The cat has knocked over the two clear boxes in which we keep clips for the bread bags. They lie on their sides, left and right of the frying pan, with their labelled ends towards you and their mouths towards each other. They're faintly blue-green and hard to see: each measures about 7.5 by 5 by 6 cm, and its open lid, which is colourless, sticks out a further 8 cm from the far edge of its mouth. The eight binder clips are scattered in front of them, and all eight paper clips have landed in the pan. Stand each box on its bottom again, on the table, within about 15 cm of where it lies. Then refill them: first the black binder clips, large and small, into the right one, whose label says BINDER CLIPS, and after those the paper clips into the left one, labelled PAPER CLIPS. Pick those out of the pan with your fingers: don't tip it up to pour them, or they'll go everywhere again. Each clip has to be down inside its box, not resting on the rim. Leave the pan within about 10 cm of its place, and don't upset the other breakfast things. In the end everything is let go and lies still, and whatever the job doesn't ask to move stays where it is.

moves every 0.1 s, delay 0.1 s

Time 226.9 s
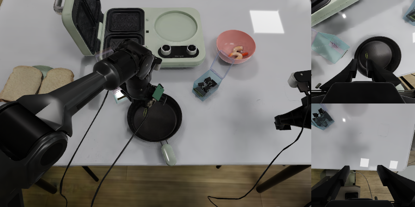C562 R589639312506597522599492510071 L490657334499600507592504461021

L508509487493497498500
L506508489494498499500
L505507490495499499500
L504507490495499499500
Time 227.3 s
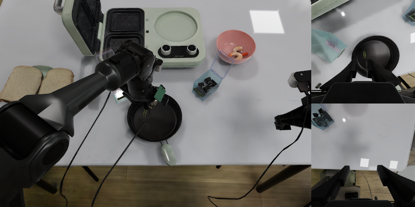C562 R589639312506597522599492510071 L491658334500600505593502463021

L504507491495499500500
L504507490495499500500
L503506492496499500500
L502503494497500500500
L500502497
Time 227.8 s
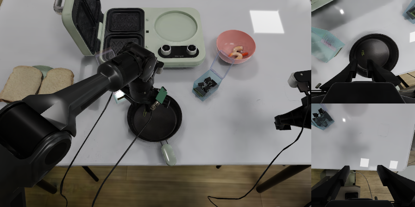C562 R589639312506597522599492510071 L492659332500600502593501464021

L499501498
hold
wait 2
L501511499499500500492
L502520498498499501492
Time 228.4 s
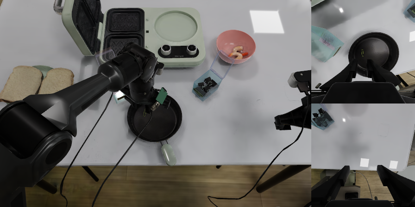C562 R589639312506597522599492510071 L492660331500600501593500464018

L503523497
L502523498
L502520500
L501516501
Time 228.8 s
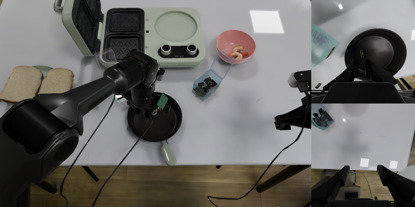C562 R589639312506597522599492510071 L492666330498600498593501464014

L501514500
L501511500
L501507500
L501504500
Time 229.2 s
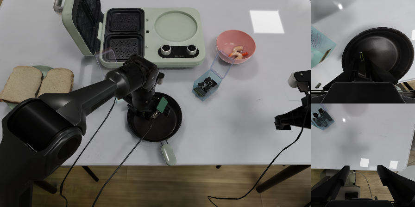C562 R589639312506597522599492510071 L492670330498600498593501464014

L501502500
L501502500
hold
hold
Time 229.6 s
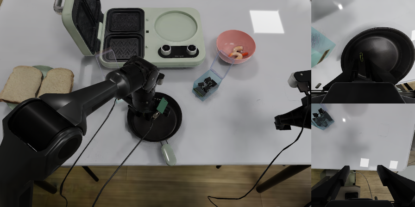C562 R589639312506597522599492510071 L493670330499600499593501464014

L500503500
L500506500
L500506500
L499506499
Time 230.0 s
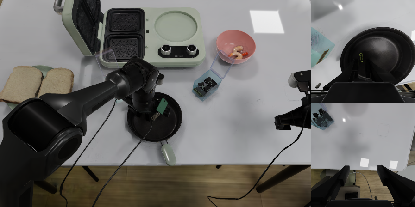C562 R589639312506597522599492510071 L493671330499600499593501464014

L498507498
L498507498
L498507498
L498506498498500501491
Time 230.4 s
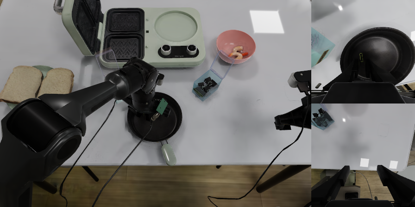C562 R589639312506597522599492510071 L493671330500600500593500465014

L498506498498500501491
L497507498
L497507498
L498506498
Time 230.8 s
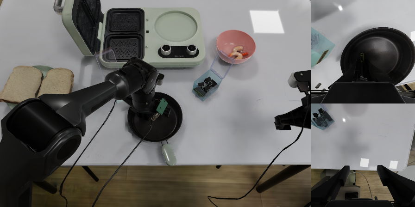C562 R589639312506597522599492510071 L493671330500600500594500465003

L498506498
L498505498
L498505498
L498505498
L498506498
L498506498
L498505498
L498505498
L498506498
L496485500500502501500
L495464502501504502500
L491457507505510503500
L488452514510515503500
L486456520514519504500
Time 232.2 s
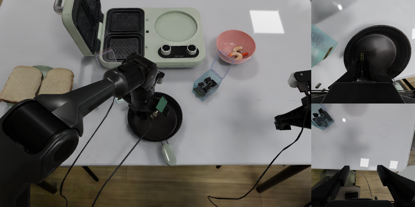C562 R589639312506597522599492510071 L491664330498600501591502458003

L484461523514520505500
L480467525514519507500
L478471527513519508500
L475475530513519509500
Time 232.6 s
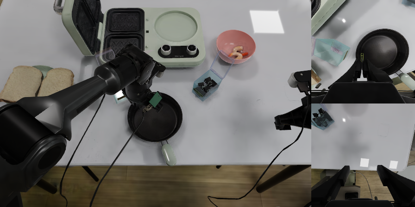C562 R589639312506597522599492510071 L486657335493599512579513440003

L473478531512519511500
L473480534512519511500
L473482535512519512500
L475483534511519513500
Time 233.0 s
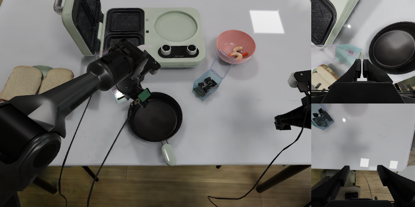C562 R589639312506597522599492510071 L478655343485597521563526426003

L477484532510518514500
L482485527508513510500
L486485524507507505500
L491487520507504502500
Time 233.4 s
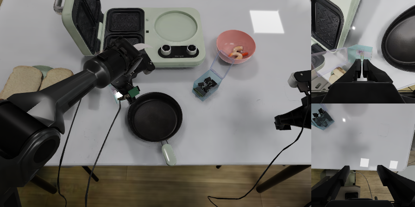C562 R589639312506597522599492510071 L472654348479594526548534419003

L495489518507502501500
L496497517506502501500
L496504516506502501500
L495508516506502501500
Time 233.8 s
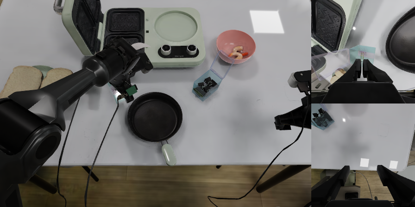C562 R589639312506597522599492510071 L471657350479594527547534419003

L494508514506501501500
L495504513506501501500
L495500513506501501500
L496498513505501501500
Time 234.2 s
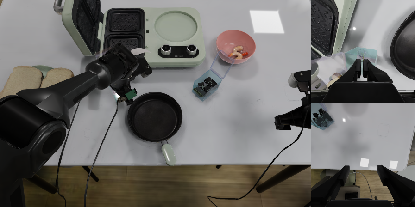C562 R589639312506597522599492510071 L471663351479594528547535419003

L496497512505501501500
L496497511505501501500
L496498511505501501500
L496496510505501501500
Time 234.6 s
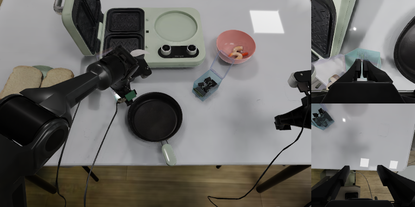C562 R589639312506597522599492510071 L470665352479593529547536419003

L497495507504501501500
L497495504503501501500
L497495504503501501500
L497495504503501501500
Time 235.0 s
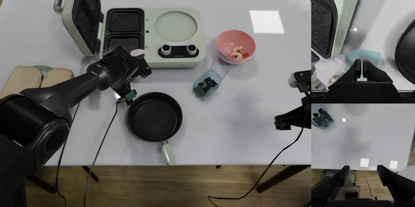C562 R589639312506597522599492510071 L470665353479593530547537420003

L497495504503501501500
L497495504503501501500
L496495504503501502500
L496495504503501502500
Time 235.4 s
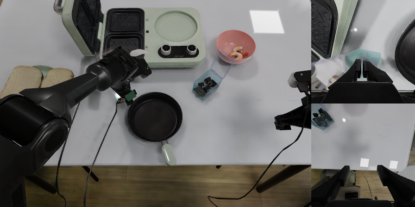C562 R589639312506597522599492510071 L470665353479593531547537420003

L497495504
L498496503
L499496502
L500496502
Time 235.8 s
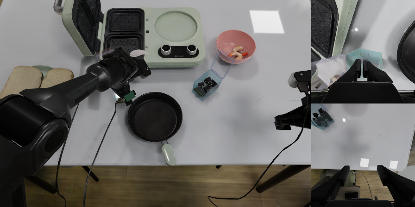C562 R589639312506597522599492510071 L469665353478592532546539420003

L500496502
L501496502
L501497502
L501497501
L501497501
L501497501
L501498501
L500498501
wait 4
L500500501500500499506
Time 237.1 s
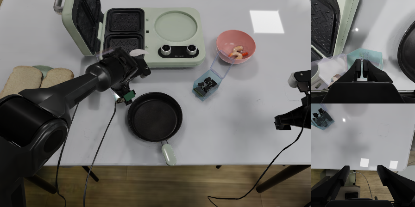C562 R589639312506597522599492510071 L469664353478592532546539420003

L500500501500500499506
hold
hold
hold
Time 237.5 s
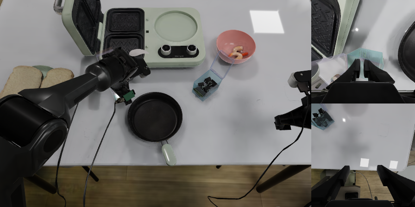C562 R589639312506597522599492510071 L469664353478592532546539420007

hold
hold
hold
L504478495
L506457491
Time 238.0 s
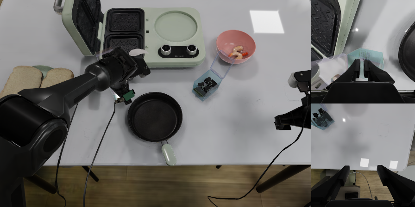C562 R589639312506597522599492510071 L469663354479592533546539420007

L494455483498498498500
L481465476497496497500
L475479474495495497500
L468492472493493498540
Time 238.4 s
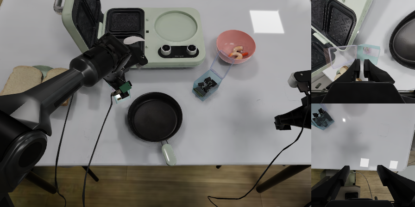C562 R589639312506597522599492510071 L467648349483593534550538422007

L465499470492493498540
L466502470492493498540
L466503470493492497527
L466503470493491497514
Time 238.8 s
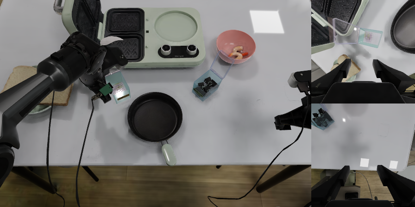C562 R589639312506597522599492510071 L455644341484595528558532425066

L465504469493491497500
L465505469493490496500
L466505469493490496500
L467506469494489495500
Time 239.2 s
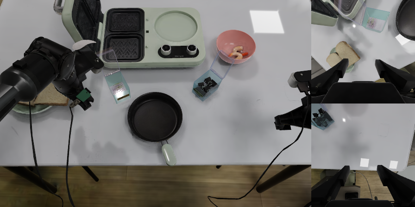C562 R589639312506597522599492510071 L443641332485596524567528431069

L467506468494488495500
L467507468495487494500
L469508470495487494500
L470508471496485494500
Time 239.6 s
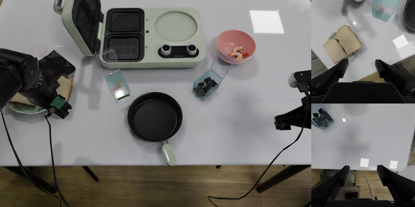C562 R589639312506597522599492510071 L431639323488597523578524442069

L473509473496486494500
L477509476496487494500
L485511482495491495500
L489512485495492495500
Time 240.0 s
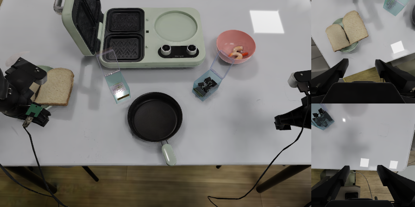C562 R589639312506597522599492510071 L421637316488596524587522455069

L491513487495493496500
L492513487495493496500
L494513489495494496500
L496513491495495496500
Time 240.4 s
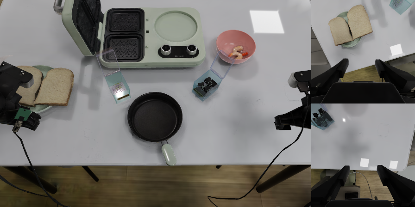C562 R589639312506597522599492510071 L417636312488596524590521462069

L497513492495495495500
L497514492495495495500
L497514492495496495500
L499514493495496496500
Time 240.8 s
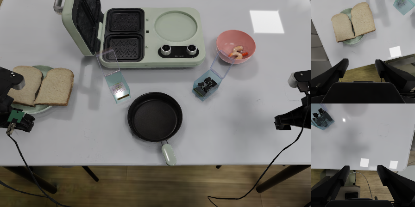C562 R589639312506597522599492510071 L415636310488596525592520467069

L501514495495498496500
L503515497495498496500
L504515498494499496500
L505515499494499496500
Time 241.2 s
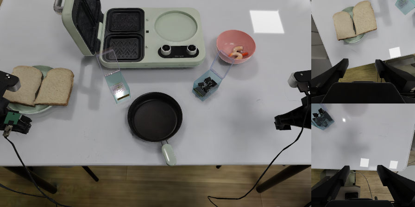C562 R589639312506597522599492510071 L414636309488596525593520468069

L505515499494499496500
L505515499495499496500
L504513499495499497500
L502509499496500498500
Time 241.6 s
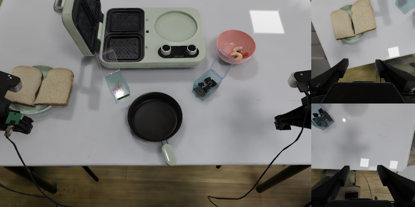C562 R589639312506597522599492510071 L415638309490597522593517468069

L501505500
L501502500
hold
hold
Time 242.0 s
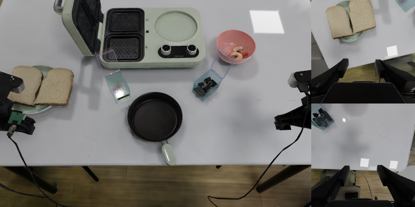C562 R589639312506597522599492510071 L415639309491598520594515468069

hold
hold
hold
hold
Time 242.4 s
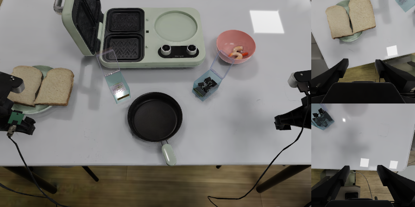C562 R589639312506597522599492510071 L415639309491598520594515468069

hold
hold
hold
hold
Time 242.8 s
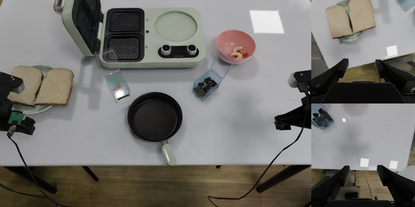C562 R589639312506597522599492510071 L415639309491598520594515468069

hold
hold
hold
hold
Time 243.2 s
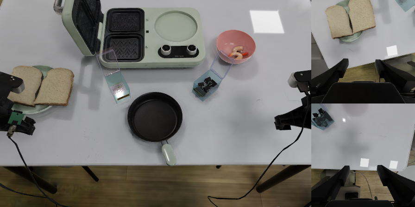C562 R589639312506597522599492510071 L415639309491598520594515468069

done
